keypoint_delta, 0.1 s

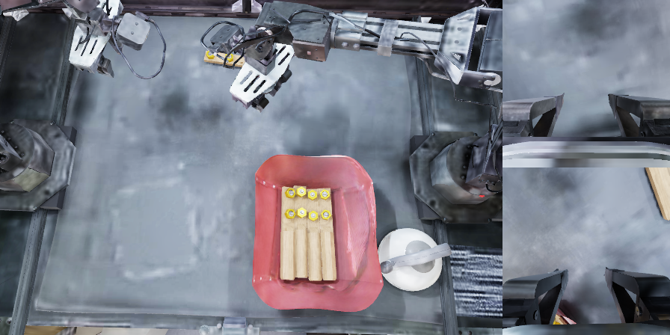R 29 703 368, -1 100 -5, 62 4 78, 39. L -280 697 450, 10 99 -3, -25 0 -97, 48. Camera 831, 0 95 30, 100 0 0

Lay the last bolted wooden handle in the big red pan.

R483494578511501494491499517 L500500500501500504499500496
